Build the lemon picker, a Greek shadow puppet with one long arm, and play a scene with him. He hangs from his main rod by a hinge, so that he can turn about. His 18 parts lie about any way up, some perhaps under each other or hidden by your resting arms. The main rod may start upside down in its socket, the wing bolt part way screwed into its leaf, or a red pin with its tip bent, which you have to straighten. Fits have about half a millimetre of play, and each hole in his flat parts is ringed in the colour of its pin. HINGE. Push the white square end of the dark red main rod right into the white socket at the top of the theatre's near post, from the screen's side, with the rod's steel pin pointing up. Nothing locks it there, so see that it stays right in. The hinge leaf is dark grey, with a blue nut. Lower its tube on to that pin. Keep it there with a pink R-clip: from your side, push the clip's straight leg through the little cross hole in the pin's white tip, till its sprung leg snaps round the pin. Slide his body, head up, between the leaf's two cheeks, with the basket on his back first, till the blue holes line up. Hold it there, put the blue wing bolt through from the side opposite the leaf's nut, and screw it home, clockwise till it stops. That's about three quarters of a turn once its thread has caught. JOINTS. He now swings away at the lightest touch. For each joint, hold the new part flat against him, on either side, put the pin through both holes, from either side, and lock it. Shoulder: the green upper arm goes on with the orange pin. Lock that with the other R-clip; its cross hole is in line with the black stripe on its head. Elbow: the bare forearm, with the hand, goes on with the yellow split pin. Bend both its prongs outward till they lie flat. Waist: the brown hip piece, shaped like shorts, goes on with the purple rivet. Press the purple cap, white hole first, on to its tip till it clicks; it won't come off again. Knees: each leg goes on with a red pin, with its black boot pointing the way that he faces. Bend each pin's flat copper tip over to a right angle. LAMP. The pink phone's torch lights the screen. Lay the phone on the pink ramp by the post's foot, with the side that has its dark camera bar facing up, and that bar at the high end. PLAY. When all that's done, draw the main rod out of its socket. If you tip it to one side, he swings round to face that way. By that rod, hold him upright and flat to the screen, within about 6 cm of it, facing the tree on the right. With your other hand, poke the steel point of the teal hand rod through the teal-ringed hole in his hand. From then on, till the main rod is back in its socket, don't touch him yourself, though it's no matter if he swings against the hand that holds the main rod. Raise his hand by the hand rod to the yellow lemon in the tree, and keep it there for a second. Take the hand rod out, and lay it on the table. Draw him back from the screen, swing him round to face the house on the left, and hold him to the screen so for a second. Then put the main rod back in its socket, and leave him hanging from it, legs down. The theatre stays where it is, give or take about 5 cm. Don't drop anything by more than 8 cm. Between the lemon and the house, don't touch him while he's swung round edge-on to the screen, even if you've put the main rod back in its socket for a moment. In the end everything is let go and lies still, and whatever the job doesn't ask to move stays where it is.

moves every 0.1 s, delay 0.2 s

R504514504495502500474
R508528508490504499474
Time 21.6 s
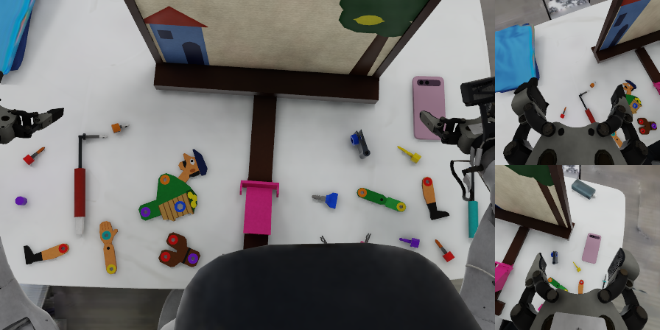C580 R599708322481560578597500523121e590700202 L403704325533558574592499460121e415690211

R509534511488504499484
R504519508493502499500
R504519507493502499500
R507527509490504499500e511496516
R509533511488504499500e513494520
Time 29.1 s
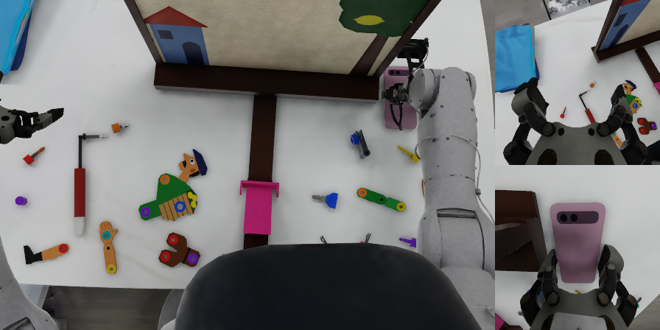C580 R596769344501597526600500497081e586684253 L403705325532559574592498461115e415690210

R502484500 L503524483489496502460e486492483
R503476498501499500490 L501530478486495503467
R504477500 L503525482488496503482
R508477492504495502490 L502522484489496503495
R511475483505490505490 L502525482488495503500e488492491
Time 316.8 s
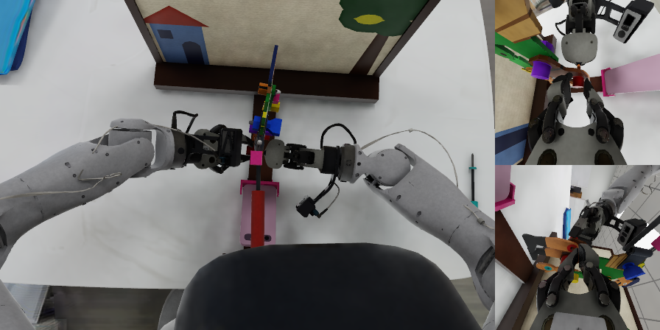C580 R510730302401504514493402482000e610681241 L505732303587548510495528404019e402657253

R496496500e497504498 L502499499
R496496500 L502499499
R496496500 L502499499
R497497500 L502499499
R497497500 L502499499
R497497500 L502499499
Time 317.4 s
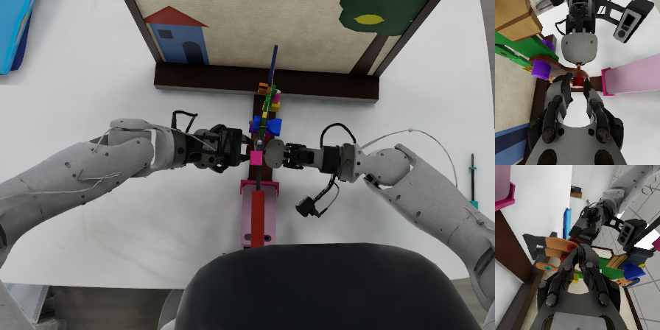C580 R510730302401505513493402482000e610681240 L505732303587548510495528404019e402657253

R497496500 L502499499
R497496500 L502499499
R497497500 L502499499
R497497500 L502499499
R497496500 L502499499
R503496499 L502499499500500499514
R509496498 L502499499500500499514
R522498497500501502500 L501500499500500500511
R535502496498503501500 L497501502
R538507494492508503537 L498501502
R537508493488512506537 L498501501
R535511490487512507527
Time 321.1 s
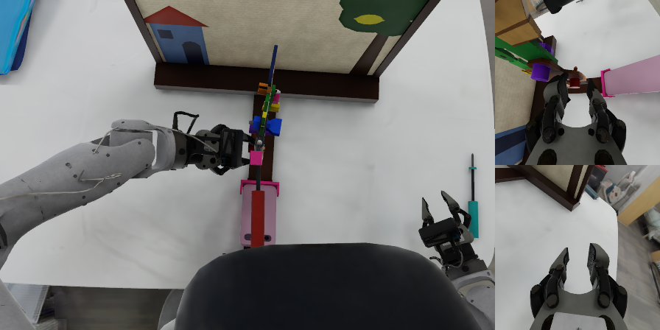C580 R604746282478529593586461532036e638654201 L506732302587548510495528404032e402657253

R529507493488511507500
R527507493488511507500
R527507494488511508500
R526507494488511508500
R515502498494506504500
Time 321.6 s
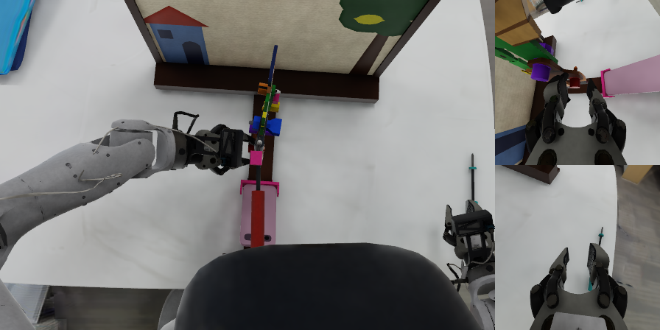C580 R620752277494549587597482518036e641645203 L506732302587548510495528404032e402657253

R512502498495505503500
R514506496493507505500
R516504498493506504500
R510501501497503502500
R508500502498503502500
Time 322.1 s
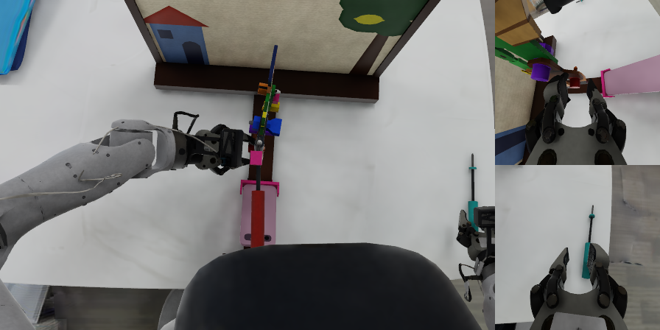C580 R628756273501562578600493504036e642640205 L506732302587548510495528404032e402657253

R508502501497504503500
R508500502497503502500
R508500503498502502500
R507500503498502502500
R508500502498503501500
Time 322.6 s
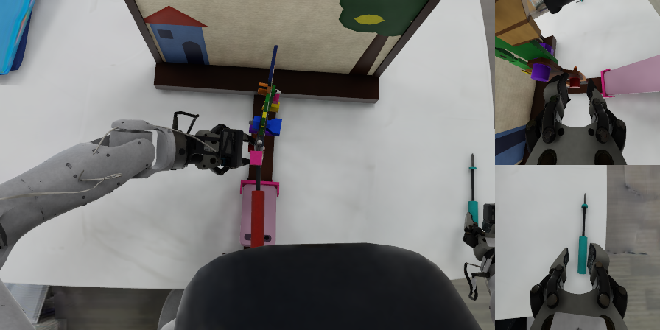C580 R632758272503568573600498498036e642638206 L506732302587548510495528404032e402657253

R508500503498503501500
R505499504
R503497505
R501497504
R501497504
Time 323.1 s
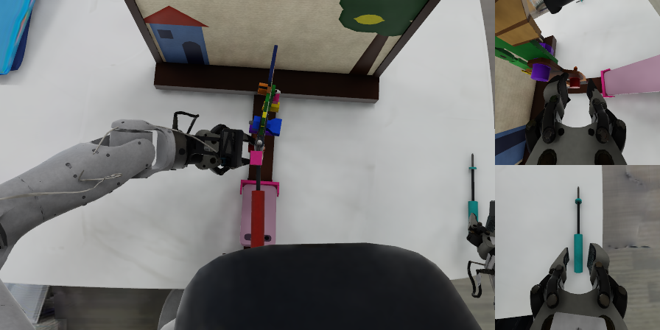C580 R635759271505572570600500493036e642637207 L506732302587548510495528404032e402657253

R501498503
R501499502
hold
hold
hold
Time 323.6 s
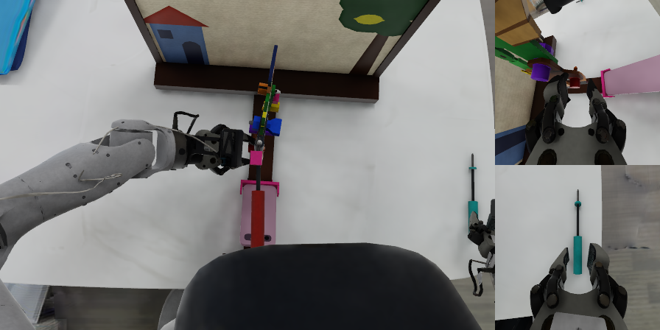C580 R635759272504571570600500493036e642638207 L506732302587548510495528404032e402657253

R499505505
R499510508
R499509507
R500509505501501501500
R499509504
R499509503
R499505502
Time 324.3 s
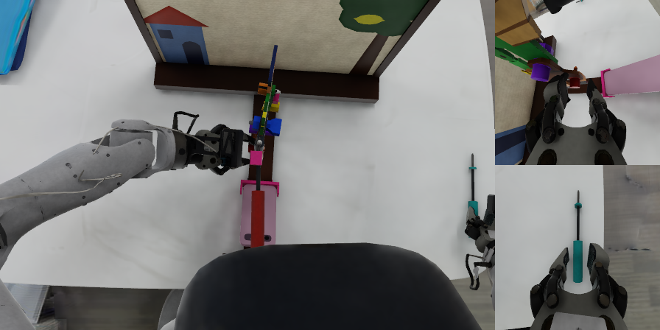C580 R635762275504570571600500494036e642642205 L506732302587548510495528404032e402657253

R500505501
R499507500
R499508500
R499506500
R499504500
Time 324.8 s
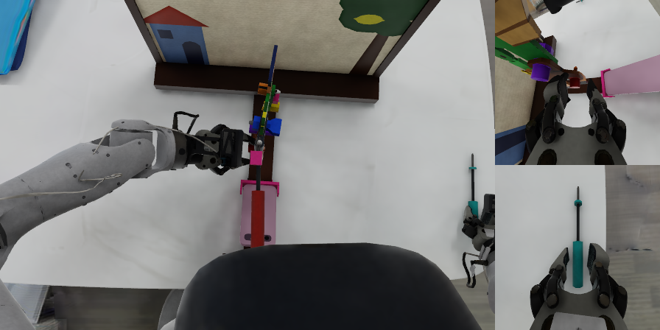C580 R635765276504570571600500493036e641646204 L506732302587548510495528404032e402657253

R499504498499501500464
R499503497499501500464
R497503497499500501477
R497503497499500501480
R497503497499500501480
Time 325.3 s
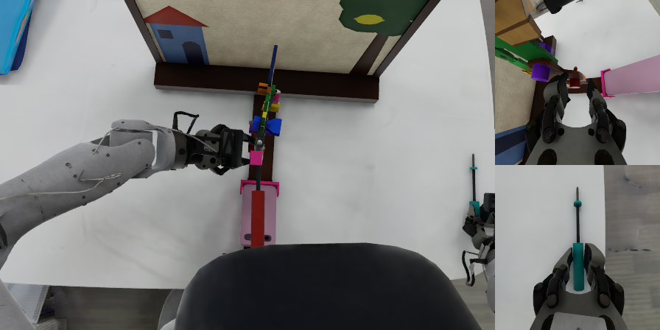C580 R636766277505570571600500493020e641647203 L506732302587548510495528404032e402657253

R497503497499500501480
R497503497
R497503497
R497503497
R497503497
R497503497
R497503497
R497503497
R497503497
R497503497
R497503497
R497503497
R497503497
R497503497
R497496497 L495497500
R496490498 L490495499
R498488499 L490494499
R500492500 L495496500
R501494499 L496496500
R500493499 L495496499
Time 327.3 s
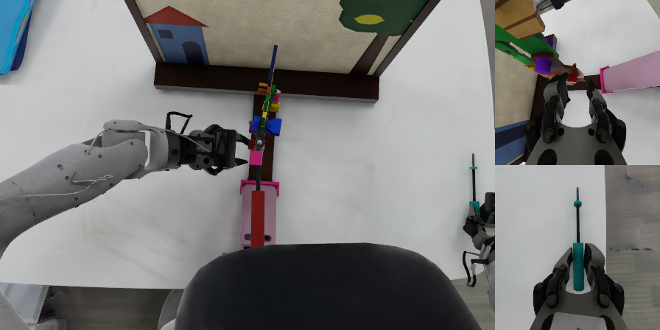C580 R634763276504570571600501493020e641644205 L503731302587548510496528404032e400656251

R500492499 L495496500
R500493499 L496496499
R500493499 L495496499
R500493499 L495496500
R500496499 L498497500
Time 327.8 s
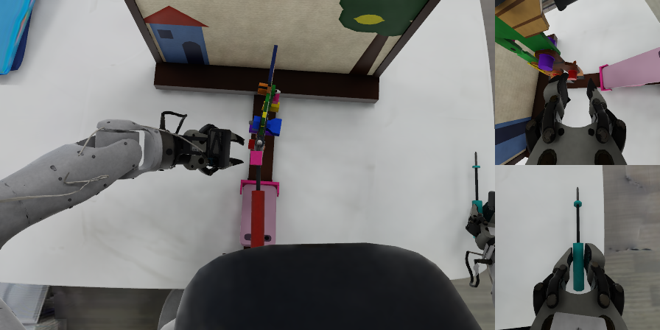C580 R634760277504570571600501493020e642640206 L501730302587548510496528404032e399655250

hold
hold
hold
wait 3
R487495505500499505490 L500498497495499498514
R474489510500498510490 L500495494491497496514
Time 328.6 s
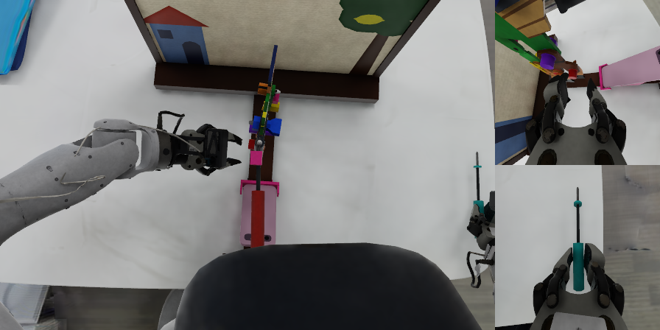C580 R634758276504571571600501493020e642638207 L500729302587548510495528404032e398654250

R468485515500497511490 L500495494490496496508
R480489512501498507490 L500498494493497497500
R480489512501498507490 L500497494493497497500
R473487513500498510490 L500495492490497496500
R467483517501497511490 L500494492489497496500
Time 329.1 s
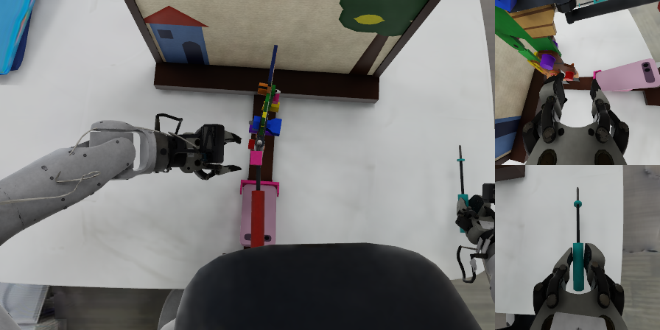C580 R623754280492571570599515496020e642635208 L500726299590543508501515401045e397654249

R479488512501498507490 L500497495493497498500
R479489511501498508490 L500497494493497497500
R473487513500497510490 L500495492490497496500
R468484516501497511490 L499494492489496496500
R479488512501498507490 L499496495493497497500
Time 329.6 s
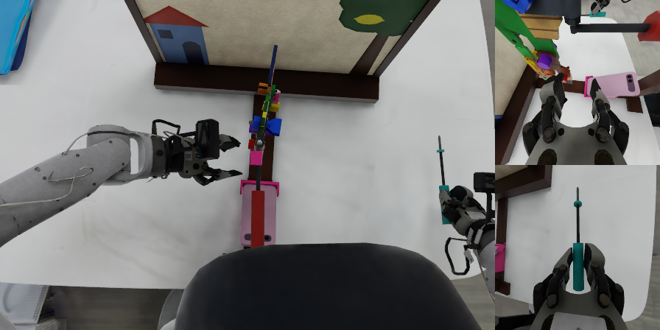C580 R611749284480569569596529499020e642634209 L500724297592539506506500400045e396654247

R478489511501498508490 L499497494493498497500
R472487514501498511490 L500495493491497496500
R467484516501497512490 L499494491489496496500
R478488512501498508490 L499497493493497498500
R478488512501499508490 L499497494493498497500
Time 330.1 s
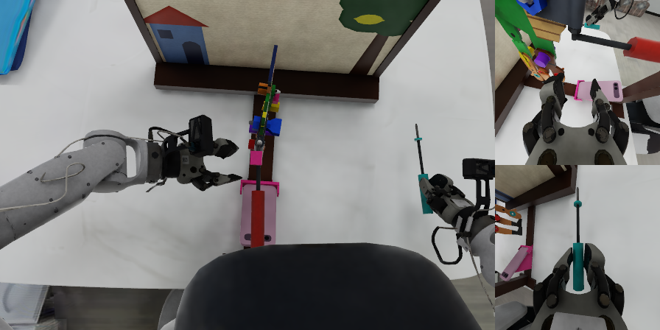C580 R598743289465565568589545503020e642635208 L499721294594534505511484402045e394654245

R471487513500498510490 L499495492490497496500
R466483516501497512490 L498496491489496496500e496502491
R478487512501498508490 L499498492492497498500e497503493
R478488512501498508490 L500497494493497497500
R471486514501498510490 L500494493491497496500
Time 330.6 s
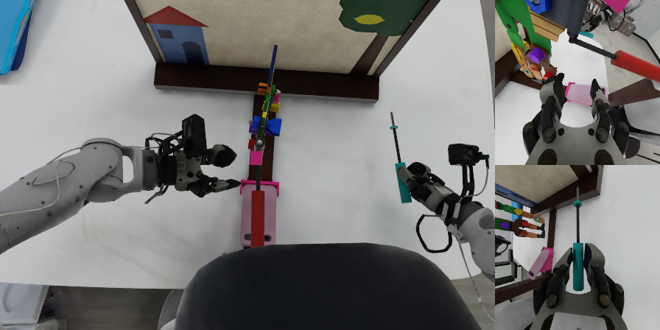C580 R583737295451558566579561506020e642641207 L499718290596528506516465407045e392653242

R468483516501498512490 L499494491489496496500
R479488512501498508490 L499497494492498497500
R493494507502499503490 L499497491490497496500
R499497504 L499493489485494495500
R500498502 L499493484482494494500
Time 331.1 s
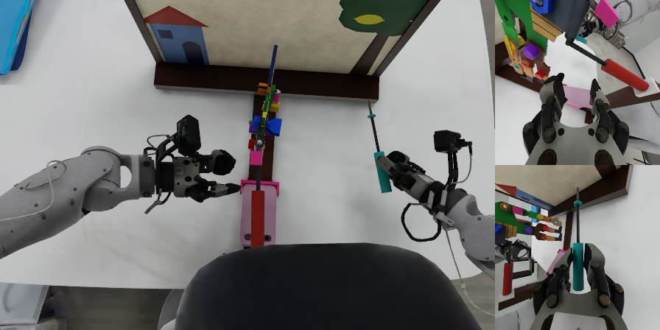C580 R571731299441550563569572509020e640649206 L499715287597522507518451415045e391653240

R500498502 L499492485482495494500
R500499502 L499493485483495494500
R500499502 L500493486483494493500
R500499502 L501495485482494493500
L502495484482494494500
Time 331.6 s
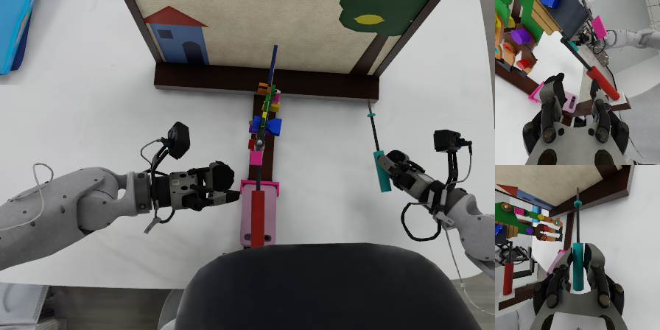C580 R571731299441549564569572509020e640649206 L498710282598513512518425436045e388651236

L502495484482495494500
L503496485483495493500
L504497486483494493500e497505489
L505497485482494494500e497505488
L505498487484495494500
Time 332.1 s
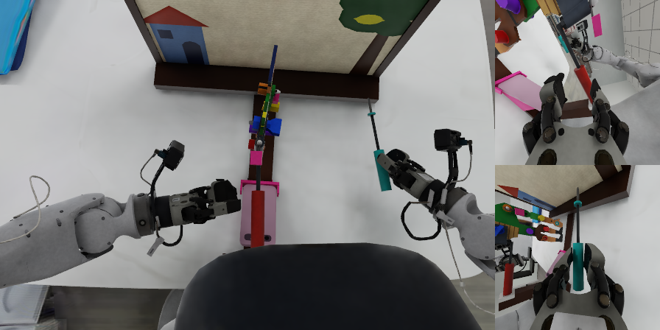C580 R571731300441549564569572509020e640649206 L499707275598506520513407464045e387651233

L505499489486496494500
L504500490488496496500
L503500492494498498500
L503501494495498498500
L503502494493498498500
